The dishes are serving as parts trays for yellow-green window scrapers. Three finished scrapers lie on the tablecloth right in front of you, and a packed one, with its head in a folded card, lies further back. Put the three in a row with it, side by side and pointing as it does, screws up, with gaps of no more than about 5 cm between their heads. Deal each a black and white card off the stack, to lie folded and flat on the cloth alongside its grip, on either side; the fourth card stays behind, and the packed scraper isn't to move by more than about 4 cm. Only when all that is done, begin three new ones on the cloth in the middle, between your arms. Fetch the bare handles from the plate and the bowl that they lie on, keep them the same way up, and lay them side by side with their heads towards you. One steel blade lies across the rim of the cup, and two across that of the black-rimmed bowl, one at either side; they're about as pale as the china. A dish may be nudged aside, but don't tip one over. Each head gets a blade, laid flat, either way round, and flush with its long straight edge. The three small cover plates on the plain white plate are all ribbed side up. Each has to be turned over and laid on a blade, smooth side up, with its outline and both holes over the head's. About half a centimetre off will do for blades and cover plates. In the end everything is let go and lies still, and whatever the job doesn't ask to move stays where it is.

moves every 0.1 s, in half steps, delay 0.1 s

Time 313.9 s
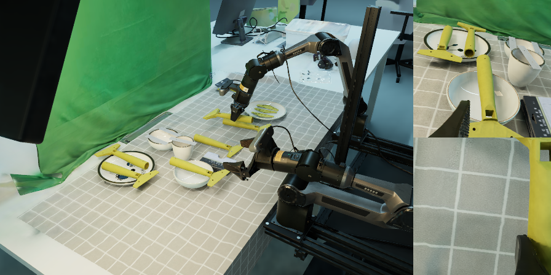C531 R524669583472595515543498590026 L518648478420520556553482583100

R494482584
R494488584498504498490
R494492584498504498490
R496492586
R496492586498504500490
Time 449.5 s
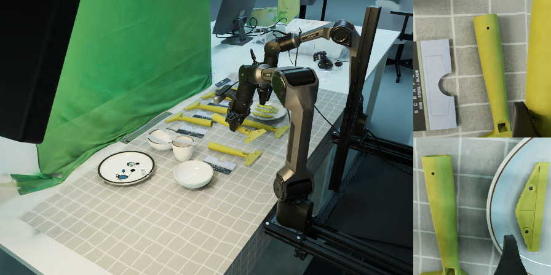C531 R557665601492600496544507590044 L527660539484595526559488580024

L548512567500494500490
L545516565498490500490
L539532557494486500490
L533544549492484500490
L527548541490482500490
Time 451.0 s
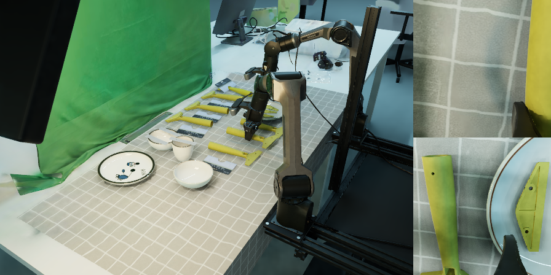C531 R557665601492600496544507590044 L539682554483598510543498590024

L496506506
L496500506
L498494508
L498492506
L498492506
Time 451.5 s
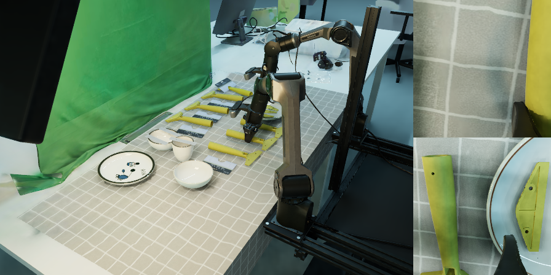C531 R557665601492600496544507590044 L539683554483598509543499590024

L498492506
L498492506
L498492506
L496492506
L496492504
L498492504
L498494504
L498494504
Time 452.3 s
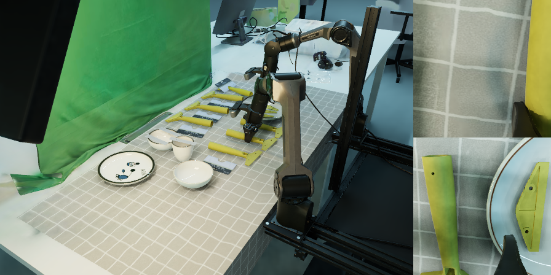C531 R557665601492600496544507590044 L539683554482598509543499590024

L498492504
L498494504
L500494504
L498494504
L498494504
L498492504
L498494504502500500521
L498494504502500500521
L498494504502500502513
L498492504
L498494504
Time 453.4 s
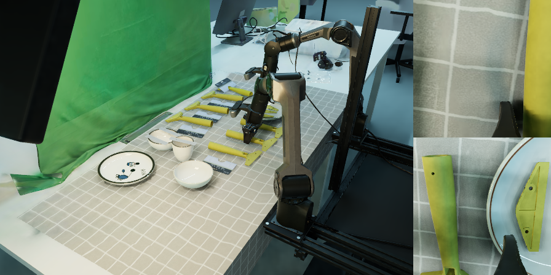C531 R557665601492600496544507590044 L539683554482598509543499590044

L500494504
L500494504
L500494504
L498494504
L498474504
L500454502
L484426490504504500500
L469406477506510502500
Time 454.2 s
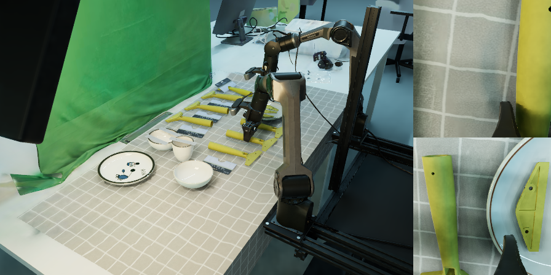C531 R557665601492600496544507590044 L538679555481597512543498590044

L443404457506510502500
L421414440504506502500
L418438432
L426456434496500502500
L435464439
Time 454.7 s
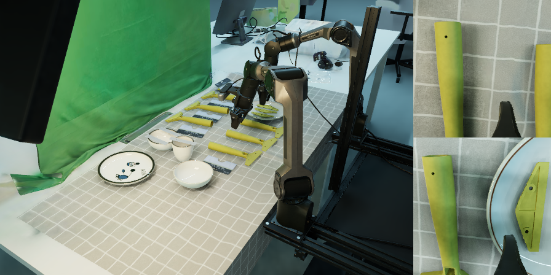C531 R557665601492600496544507590044 L522661546478596517547495588044

L459476457
L459478457496498500500
L451476451
L443472443496496500500
L459478455
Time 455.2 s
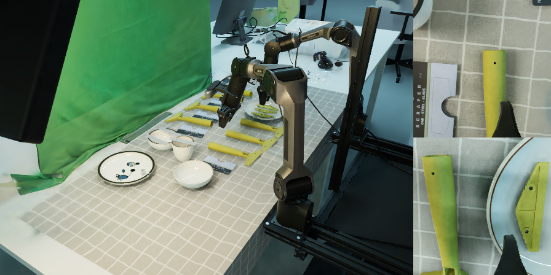C531 R557665601492600496544507590044 L511657539476596516546496589044

L461478455
L453476451498496500500
L443472445
L459478459
L461478461500498500500
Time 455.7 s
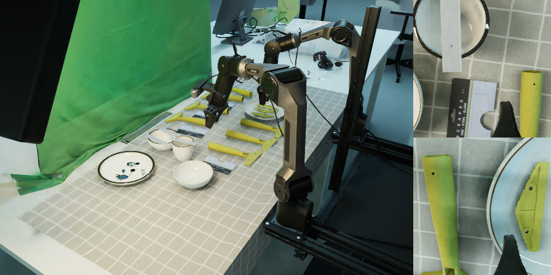C531 R557665601492600496544507590044 L500653530475596514543498590044

L463474465500498502500
L459472465502496502500
L463472467
L473476475
L480478478502498500500
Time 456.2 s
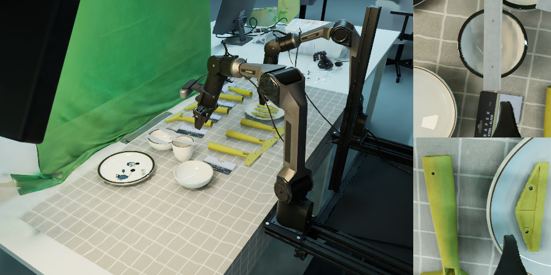C531 R557665601492600496544507590044 L492650524473595514541499591044

L484480482
L486482484
L490482486500500500500
L490482486
L490484486500500500500
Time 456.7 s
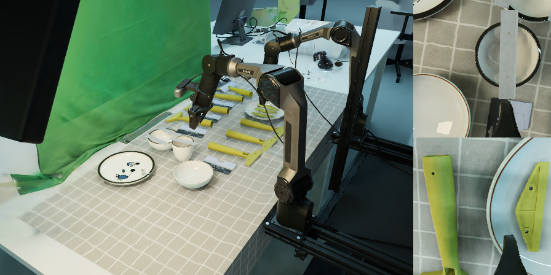C531 R557665601492600496544507590044 L489648522472595513540499592044

L490484484
L494488488
L498490492
L502490496
L502490496
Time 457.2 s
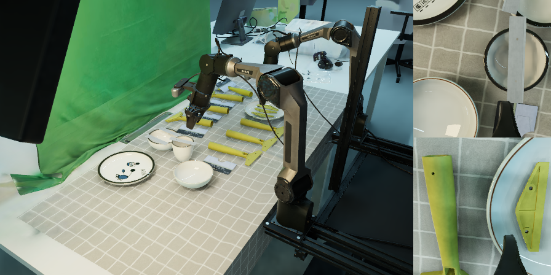C531 R557665601492600496544507590044 L487647521471595513540500592044

L504490496
L504490496
L504490496
L504490496
L504492496
L502490496
L502492498
L502492498
L502494498
L502494498
L502494498
L502494498
L502494498
L502494498
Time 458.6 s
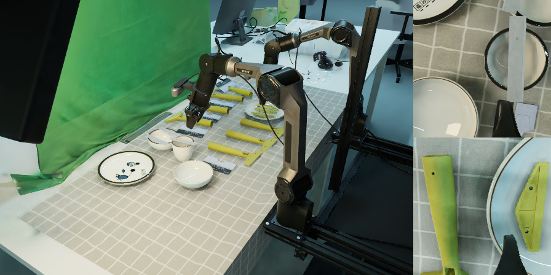C531 R557665601492600496544507590044 L487647520472595513540499592044

L502494498
hold
hold
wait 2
L488514506500500502492
L476526511500500502492
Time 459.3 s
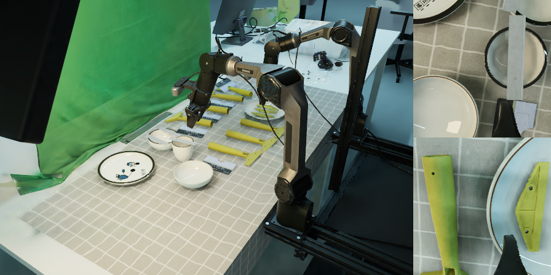C531 R557665601492600496544507590044 L487646520472595514540499592039

L460546519500500502495
L453562525
L455560525
L466554521
L476548515
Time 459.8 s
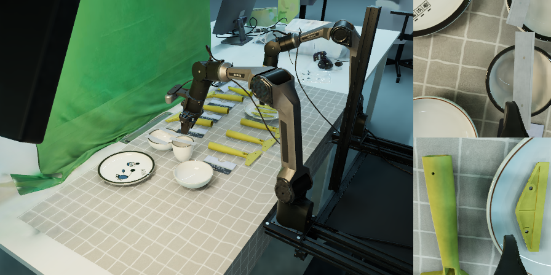C531 R557665601492600496544507590044 L481655523472595513540499592036

L482542512
L488540506
L492540504
L496538502
L496536500
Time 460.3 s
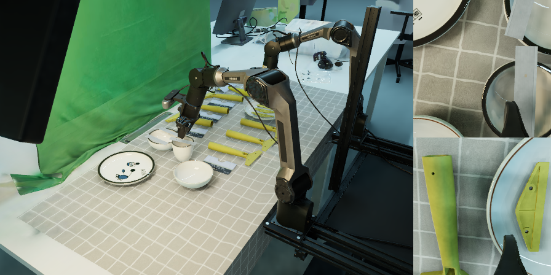C531 R557665601492600496544507590044 L479660525471595514540498592036

L498534500
L498534500
L498534500
L498528500
L498524500
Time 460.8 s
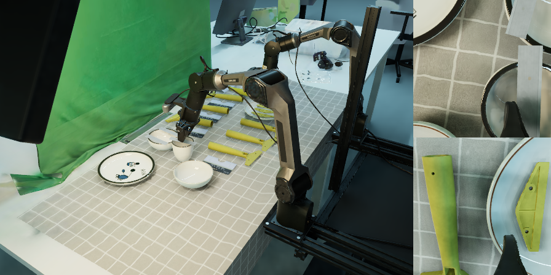C531 R557665601492600496544507590044 L479663525472595515541498591036

L498520498
L498520498
L498518498
L498518498
L498518498
L498518498
L498518498
L498518498
L498514498
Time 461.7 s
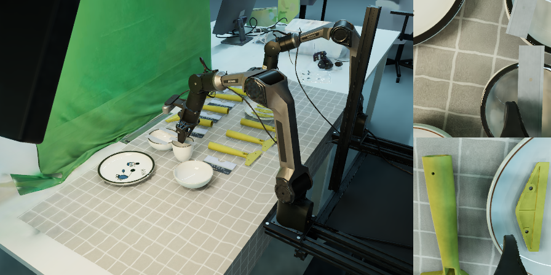C531 R557665601492600496544507590044 L479664525472595514541498591036

L498510498
hold
hold
hold
L500502498500500500474
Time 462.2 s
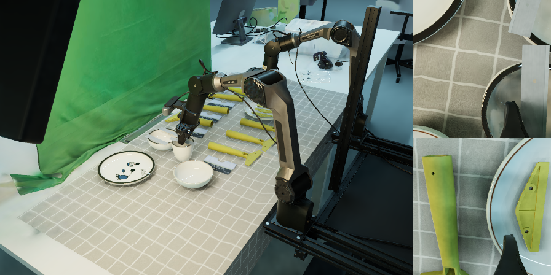C531 R557665601492600496544507590044 L478666525472595514540499591030

L500500500500500500474
L500500500500500500487
L500500500500500500493
L500500500500500500493
L500500500500500500493
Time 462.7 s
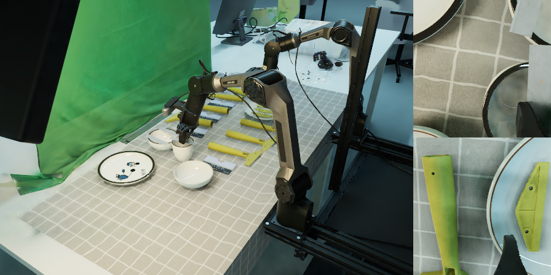C531 R557665601492600496544507590044 L478666525472595514540499591018

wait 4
L502482500502504502490
L502464500502508504490
L514456500504524504490
L526452497504536506490
L540464495502546504490
L550478495502548504490
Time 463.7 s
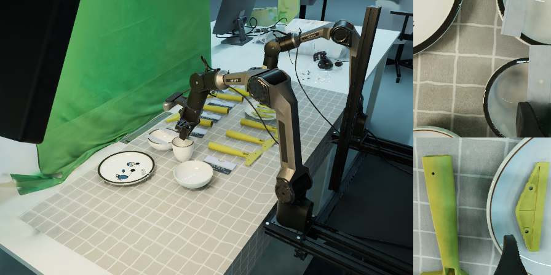C531 R557665601492600496544507590044 L482660523472594520557500582018

L556488497502550502490
L558492497502550504490
L560496499502550504490
L562500499502550504490
L566502499500550504490
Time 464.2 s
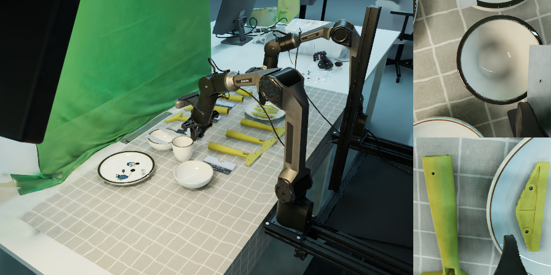C531 R557665601492600496544507590044 L492661520479594526579501561018

L568504500500550504490
L570506500502550504490
L570508500502550504490
L570510498504550504490
L570510498504550504490
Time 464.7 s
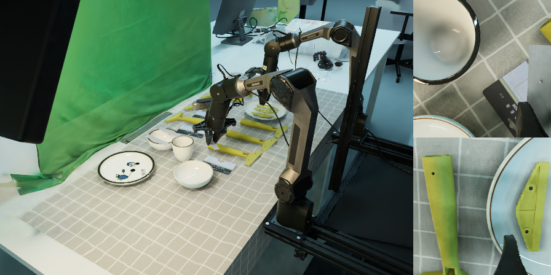C531 R557665601492600496544507590044 L507665518488594530596503528018

L570512498504550504490
L570512498504550506490
L570512498504550506490
L570510498504550506490
L568510498506548506490
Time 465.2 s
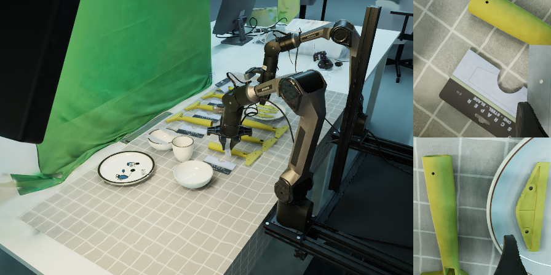C531 R557665601492600496544507590044 L519669516496594533600506497018

L568512496506548506490
L566512497506548506490
L564512499506548506490
L546504501506534504490
L540502501506530504490
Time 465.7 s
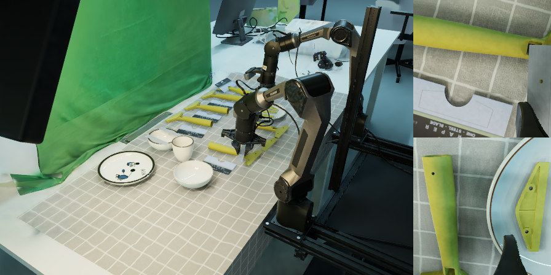C531 R557665601492600496544507590044 L531673514503594535593510465018

L538502501506526504490
L540504501506526504490
L532502501504522502490
L528500501504518502490
L524498501504516502490
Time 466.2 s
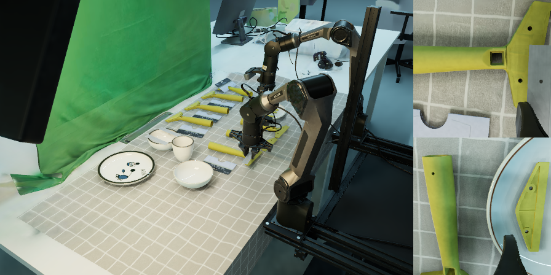C531 R557665601492600496544507590044 L537674513506593535587512452018

L524498501504516502490
L524498501504516500490
L524500501504516500490
L522498502504514500490
L518496504504510500490
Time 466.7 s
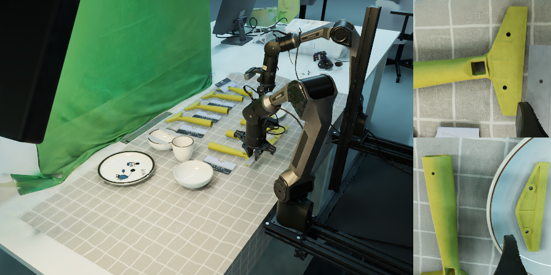C531 R557665601492600496544507590044 L540676512509593535581514443018

L512494504504506500490
L510494504
L508494504
L508494504
L508494504
L508494504
L508494504
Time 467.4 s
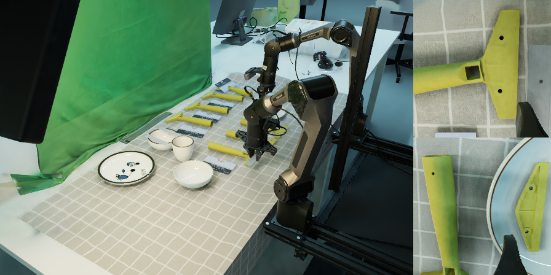C531 R557665601492600496544507590044 L541675513509593535580514442018

L506496504
L504498502
hold
hold
hold
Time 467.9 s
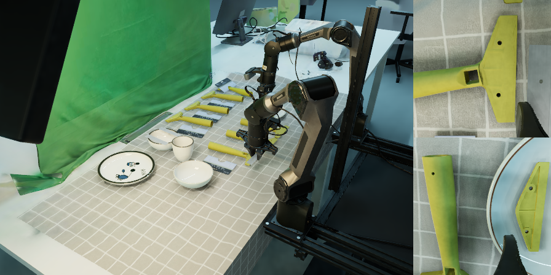C531 R557665601492600496544507590044 L541675513509593536580514442018

L500498518
L501500536500498500490
L497504548
L493510548500494500490
L493512540
L493510532
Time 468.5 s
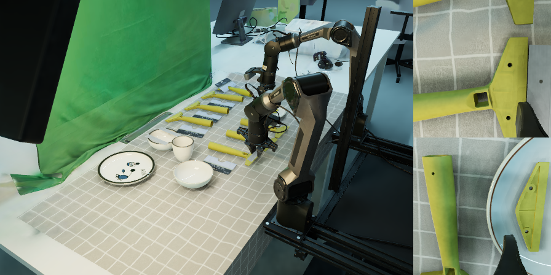C531 R557665601492600496544507590044 L542676520510593536581514443018

L493512522
L492516514
L494518510
L496516508
L498518504
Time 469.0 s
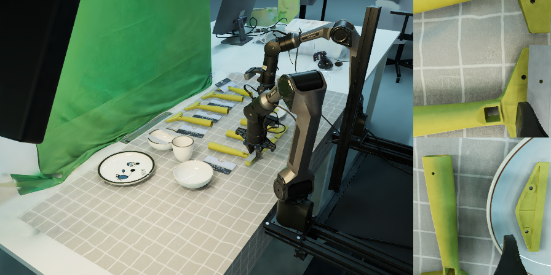C531 R557665601492600496544507590044 L541678523509593537581515444018

L498522502
L500518500
L500514498
L500510498
L500508498
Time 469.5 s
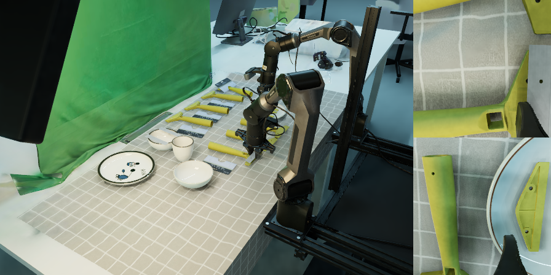C531 R557665601492600496544507590044 L541680523509592537581515444018

L500508498
L500508498
L500508498
L500508498
L500506498
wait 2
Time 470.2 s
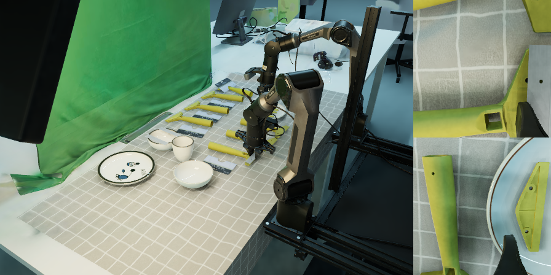C531 R557665601492600496544507590044 L541681523509593536581514443018

hold
L500500500500498500514
L500500500500498500510
L500500500500500500506
hold
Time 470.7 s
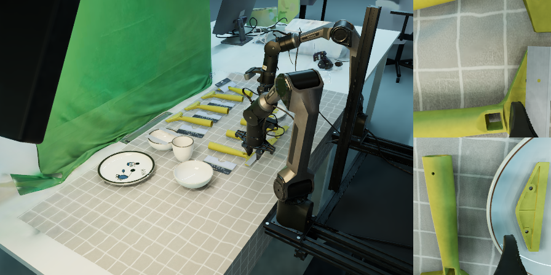C531 R557665601492600496544507590044 L541681523509593536581515444028

hold
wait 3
L500480500
L500460500500498500500
L486440504504484498500
L472426511510470498500
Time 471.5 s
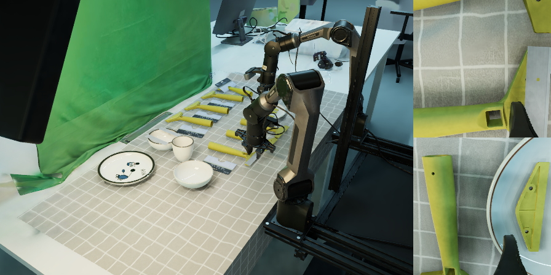C531 R557665601492600496544507590044 L541678523508593537583514446028

L456432515510458498500
L444440515508452496500
L434448517506450496500
L430452518504450496500
L428456518504452496500
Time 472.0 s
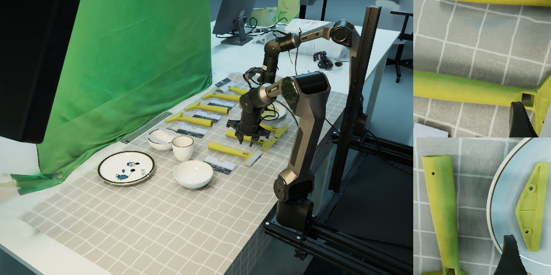C531 R557665601492600496544507590044 L529666527497591542597513478028

L426462518502452494500
L422468518502452494500
L420470518502450494500
L418470518502450494500
L418472518502450496500
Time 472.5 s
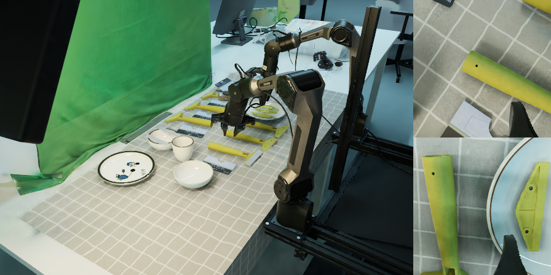C531 R557665601492600496544507590044 L516661531488590541599509509028

L416472518504450496500
L416472518504450496500
L414470516506450498500
L414470516506450498500
L414470516508450500500
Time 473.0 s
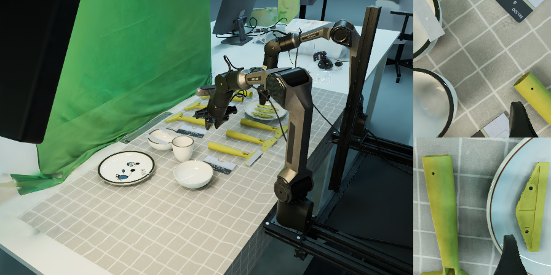C531 R557665601492600496544507590044 L500657535477590538590505542028

L416470516508452500500
L440476509506466500500
L448478507506470502500
L450478505506472502500
L450478505506472502500
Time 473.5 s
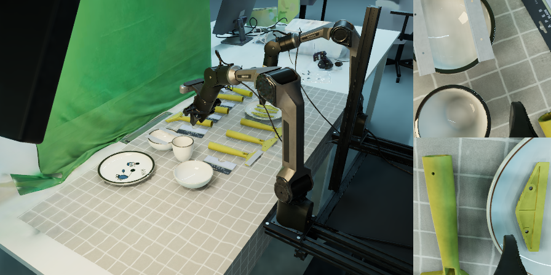C531 R557665601492600496544507590044 L487654539468588535576501565028

L456480505506476502500
L462480503504480502500
L468482503504484504500
L470482501504486504500
L472482501504486504500
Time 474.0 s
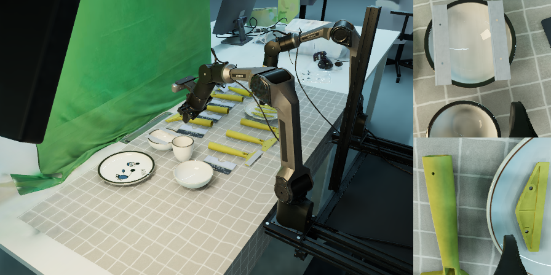C531 R557665601492600496544507590044 L481653541464587534568499573028

L472482501504488504500
L472482499504488504500
L476484499502490502500
L482486496502492502500
L488486496500494502500
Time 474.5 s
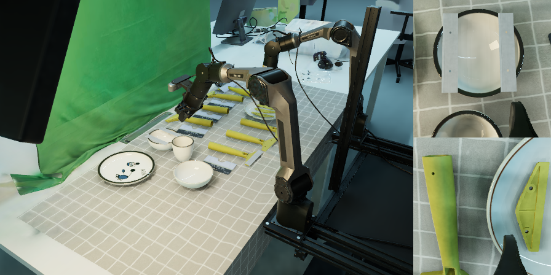C531 R557665601492600496544507590044 L479652541463587533564498577028

L490486496
L490486496
L490488496
L490488496
L492488498
L492488496
L490488496
L490488496
L492486496
L492486496
L492488498
L492488498
L492486496
L492486496
L492488496
L484502502500498504508
L476516509500498504508
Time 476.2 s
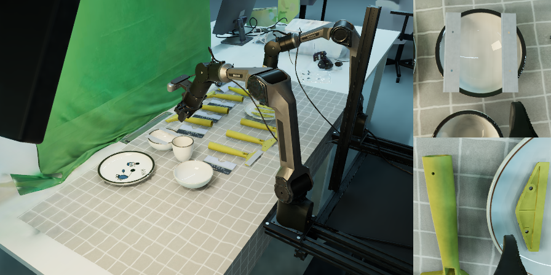C531 R557665601492600496544507590044 L478653541463587532563498578031

L468538515
L462544519504496504500
L462538519504496506500
L470532513504496506500
L476526509504498506500
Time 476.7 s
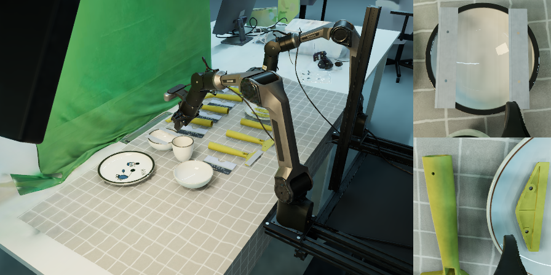C531 R557665601492600496544507590044 L474664544463587531562498578035

L480520504504498506500
L484516502
L486512500
L488510500
L490510500
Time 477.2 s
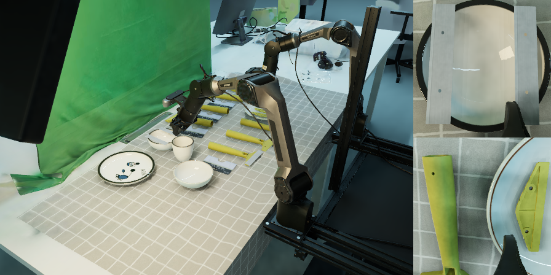C531 R557665601492600496544507590044 L473669545462587532562498579035

L490506498
L490506498
L490506500
L490502500
L490498498
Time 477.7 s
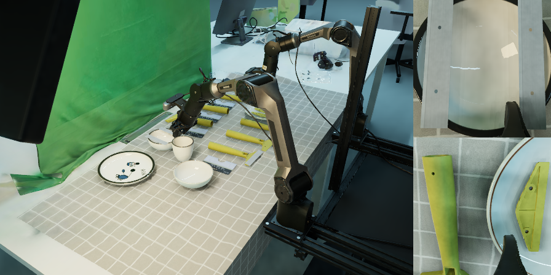C531 R557665601492600496544507590044 L473672545462587532562498579035

L492496498
L492496498
L492496496
L492496498
L492496498
L492496496
L492496496
L492494498
L492496496
L492496496
L492496496
L492496496
L492494498
L494496498
L496496500
